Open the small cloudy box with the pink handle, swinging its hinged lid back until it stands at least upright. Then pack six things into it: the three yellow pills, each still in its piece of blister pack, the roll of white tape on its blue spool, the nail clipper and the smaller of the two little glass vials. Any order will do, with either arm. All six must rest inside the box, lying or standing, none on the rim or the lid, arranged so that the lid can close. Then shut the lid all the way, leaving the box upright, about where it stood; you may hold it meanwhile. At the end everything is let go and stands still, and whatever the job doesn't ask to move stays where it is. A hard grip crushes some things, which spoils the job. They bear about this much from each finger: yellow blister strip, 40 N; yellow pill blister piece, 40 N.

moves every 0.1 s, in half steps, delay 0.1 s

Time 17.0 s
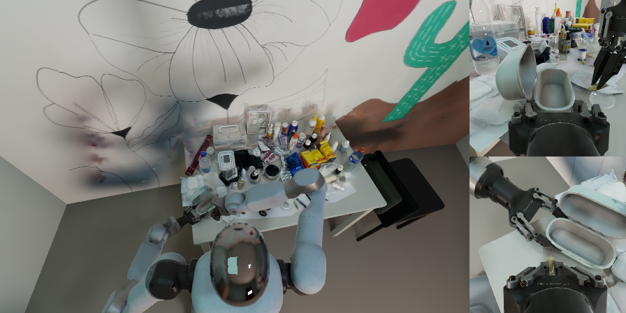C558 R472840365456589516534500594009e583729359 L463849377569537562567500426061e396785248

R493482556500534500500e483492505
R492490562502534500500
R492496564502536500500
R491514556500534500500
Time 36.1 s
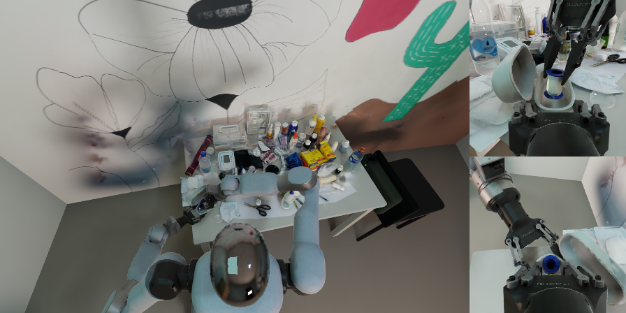C558 R458836374443582498491497600029e576729361 L463849377569537562567500426061e396785248

R501524508499478484490e450504504
R503524508502484488490e466516501
R498516500499490492490
R496510499500494498490
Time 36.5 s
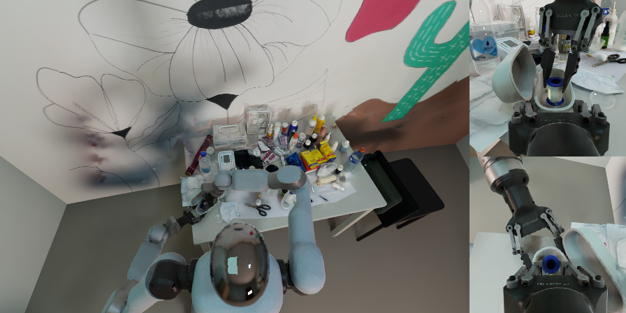C558 R459841374455589488474500597029e566729362 L463850377569537562567500426061e396785248

R498514502
R502518502e506528497
R500518500e506532497
R498510498
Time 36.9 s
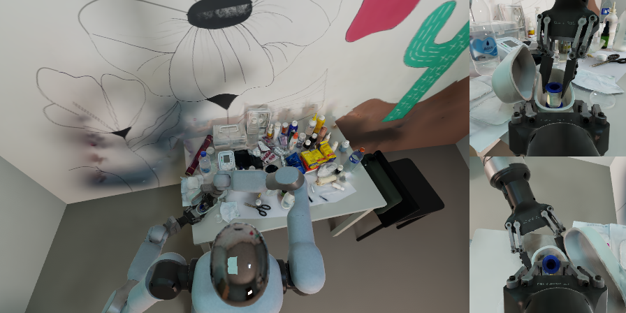C558 R459843374456589488472500596029e565731362 L463850377569537562567500426061e396785248

hold
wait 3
R500504498
R498508498
R498510498
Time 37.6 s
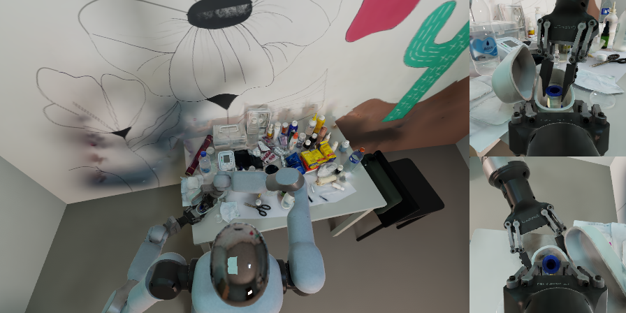C558 R459844374456589487472500596029e565733361 L463850377569537562567500426061e396785248

R498510500
R500506500500500500514e504516497
R500504500500500500507e504514497
hold
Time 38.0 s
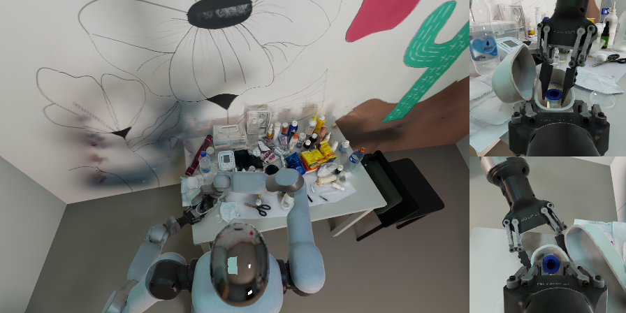C558 R459846374456589488472500596030e565735361 L463850377569537562567500426061e396785248

R499500494
R499500494
R499500494
R499500496
R499500496
R499500496
R499500496
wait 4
R500476498500502500500
R502454498500506500500
R517432505502520502487
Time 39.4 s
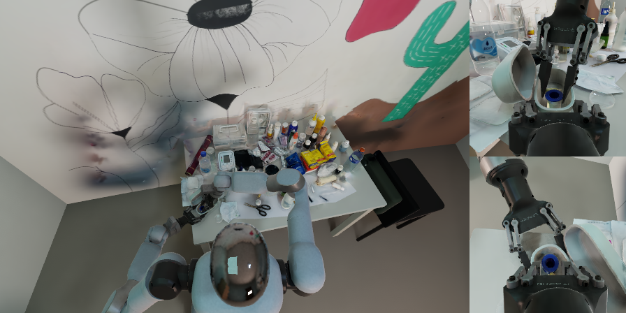C558 R459844373456589487474501597034e568735361 L463849377569537562567500426061e396785248

R537428518504534501487
R556440523506538501490
R556454519506538501500
R557468517504538501500
